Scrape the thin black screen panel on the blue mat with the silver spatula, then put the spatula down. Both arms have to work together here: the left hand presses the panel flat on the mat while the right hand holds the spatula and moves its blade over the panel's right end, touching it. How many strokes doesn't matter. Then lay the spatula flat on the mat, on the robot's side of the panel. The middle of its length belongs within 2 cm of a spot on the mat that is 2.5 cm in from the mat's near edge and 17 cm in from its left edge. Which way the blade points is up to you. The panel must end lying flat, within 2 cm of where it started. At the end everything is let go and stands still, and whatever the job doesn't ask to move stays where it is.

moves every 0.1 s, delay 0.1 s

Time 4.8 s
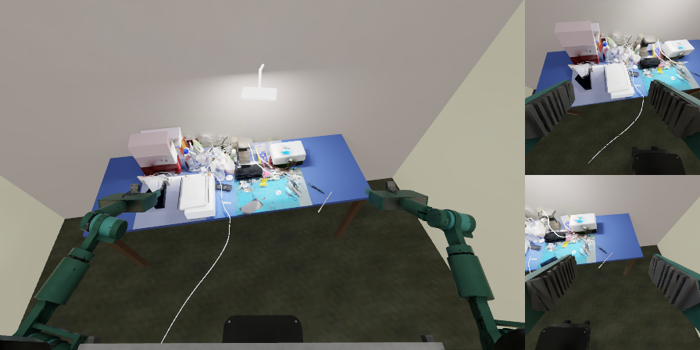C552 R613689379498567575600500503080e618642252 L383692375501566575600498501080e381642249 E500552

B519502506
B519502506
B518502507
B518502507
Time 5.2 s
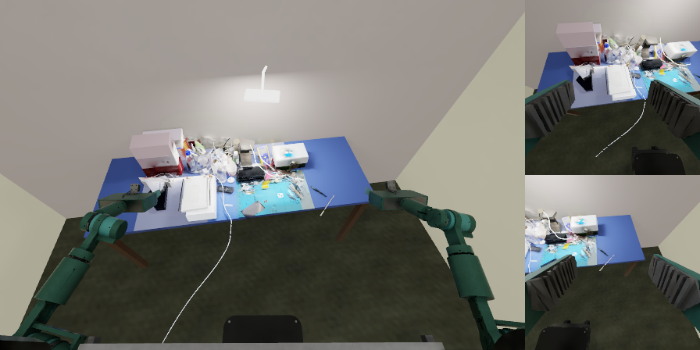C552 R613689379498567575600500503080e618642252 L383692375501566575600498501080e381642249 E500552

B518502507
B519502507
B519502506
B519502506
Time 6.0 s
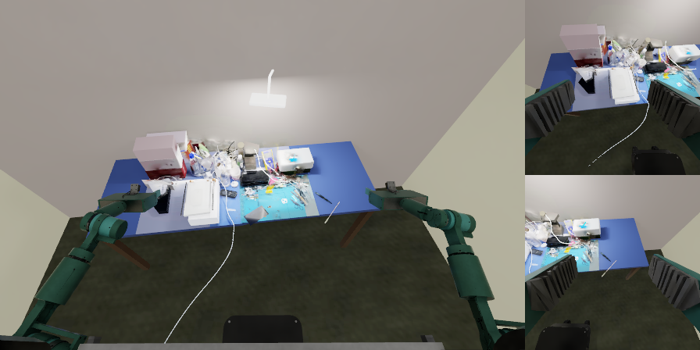C552 R613689379498567575600500503080e618642252 L383692375501566575600498501080e381642249 E500552

B518502506
B518502506
B518502507
B519503507
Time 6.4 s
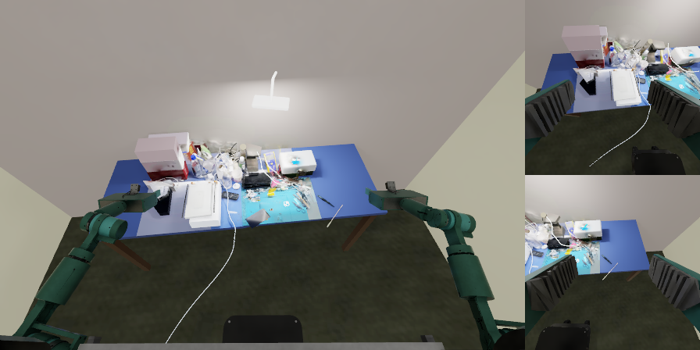C552 R613689379498567575600500503080e618642252 L383692375501566575600498501080e381642249 E500552

B519503507
B519503506
B519502506
B519502506
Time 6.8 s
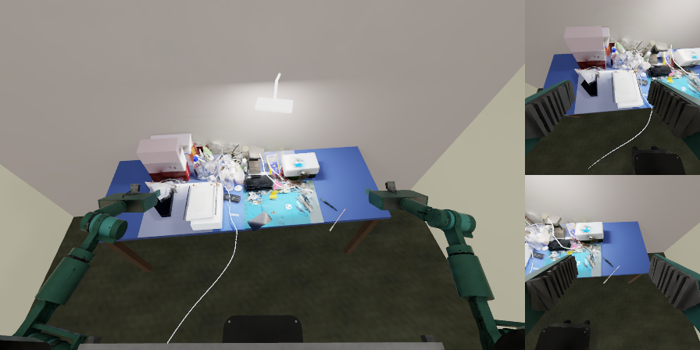C552 R613689379498567575600500503080e618642252 L383692375501566575600498501080e381642249 E500552

B519502506
B519502507
B519502507
B518502507
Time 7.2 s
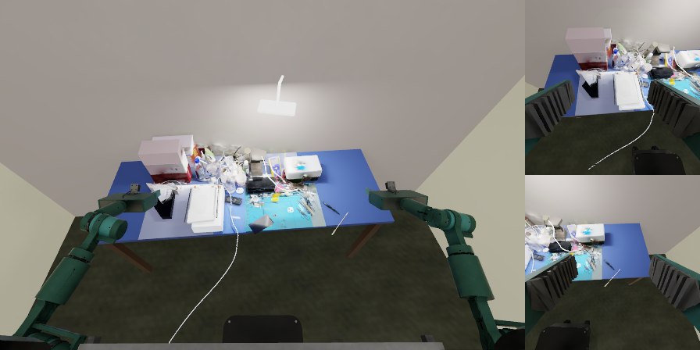C552 R613689379498567575600500503080e618642252 L383692375501566575600498501080e381642249 E500552

B518502506
B518502506
B519502506
B519502507
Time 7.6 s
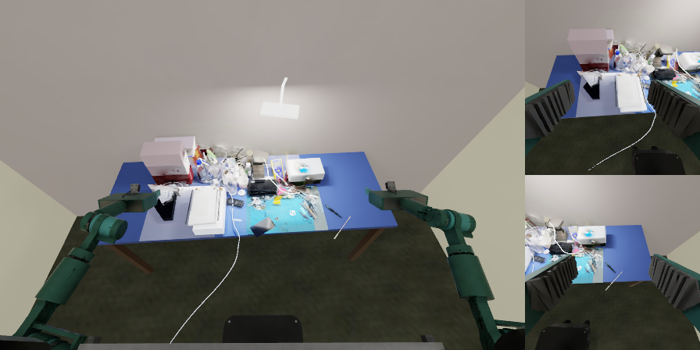C552 R613689379498567575600500503080e618642252 L383692375501566575600498501080e381642249 E500552

B519502507
B519502507
B519502506
B519502506
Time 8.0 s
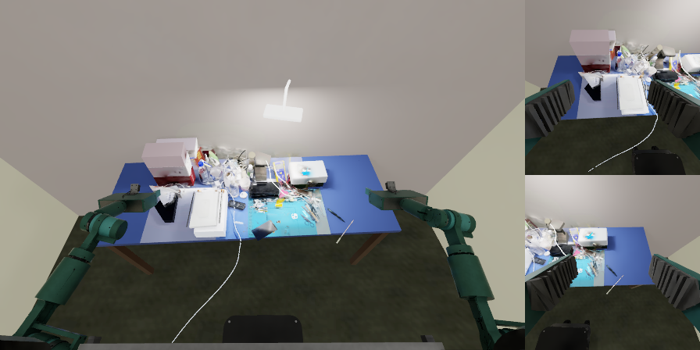C552 R613689379498567575600500503080e618642252 L383692375501566575600498501080e381642249 E500552

B519502506
B519502506
B518502507
B518502507
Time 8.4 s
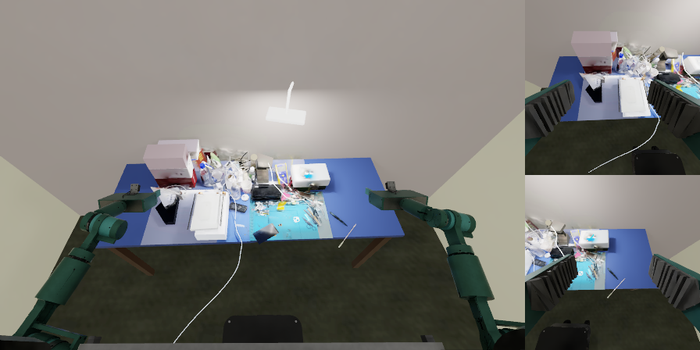C552 R613689379498567575600500503080e618642252 L383692375501566575600498501080e381642249 E500552

B518502507
B519502506
B519502506
B519502506
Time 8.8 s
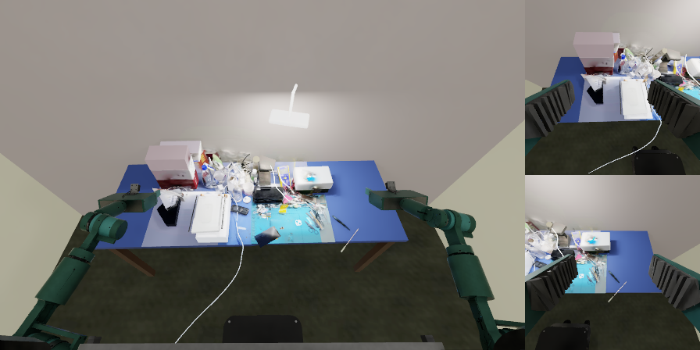C552 R613689379498567575600500503080e618642252 L383692375501566575600498501080e381642249 E500552

B519502507
B519502507
B519502506
B519502506
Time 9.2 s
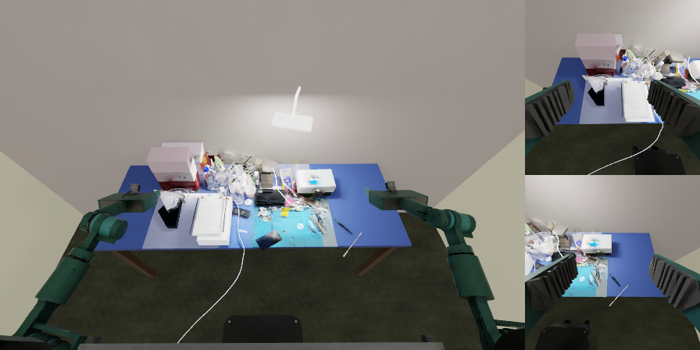C552 R613689379498567575600500503080e618642252 L383692375501566575600498501080e381642249 E500552

B519503506
B519503506
B519502507
B519502507
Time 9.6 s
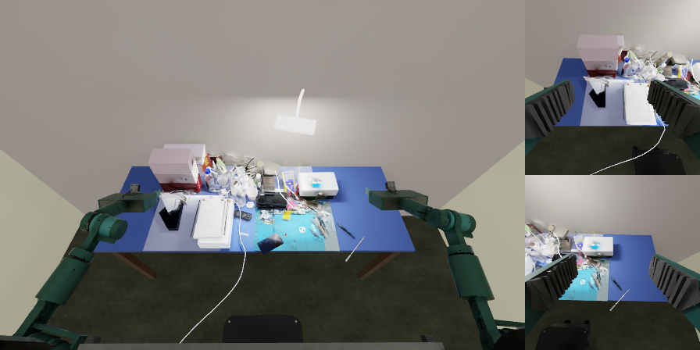C552 R613689379498567575600500503080e618642252 L383692375501566575600498501080e381642249 E500552

B519502507
B518502507
B518502506
B518502506
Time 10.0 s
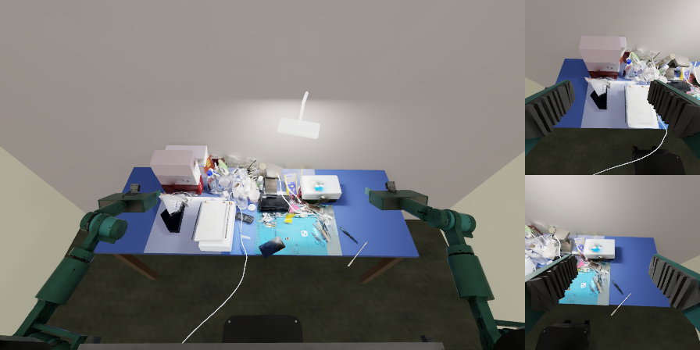C552 R613689379498567575600500503080e618642252 L383692375501566575600498501080e381642249 E500552

B519502506
B519502506
B519502507
B519502507
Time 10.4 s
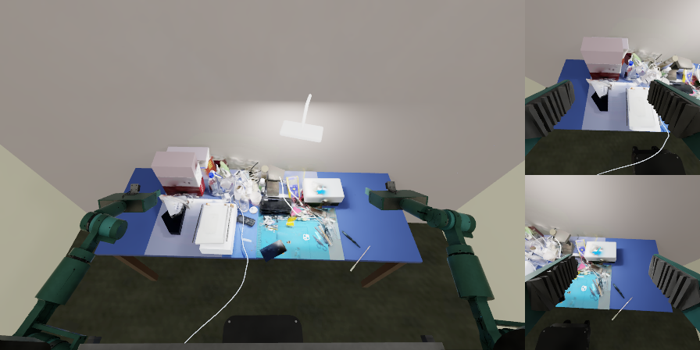C552 R613689379498567575600500503080e618642252 L383692375501566575600498501080e381642249 E500552

B519502507
B519502506
B519502506
B519502506
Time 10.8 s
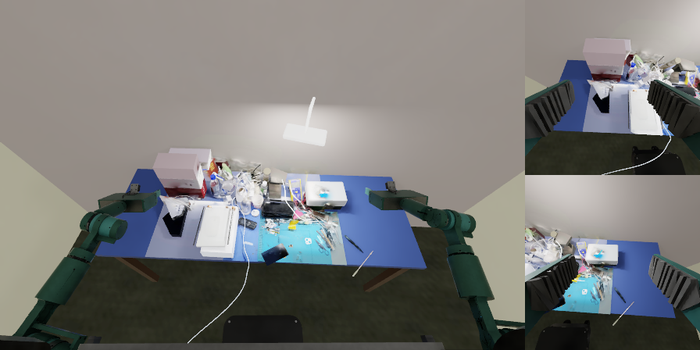C552 R613689379498567575600500503080e618642252 L383692375501566575600498501080e381642249 E500552

B519502506
B519502506
B519502507
B519502507
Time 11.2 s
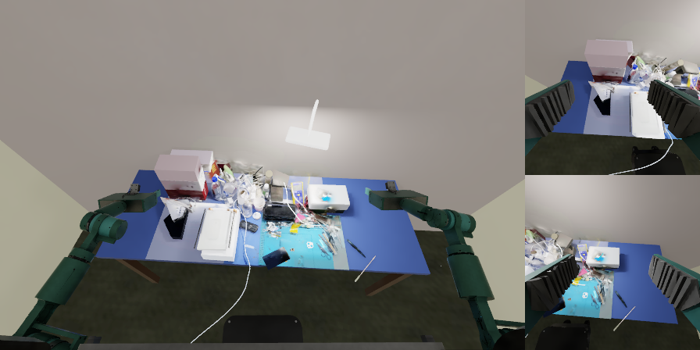C552 R613689379498567575600500503080e618642252 L383692375501566575600498501080e381642249 E500552

B514502505
B509501503
hold
hold
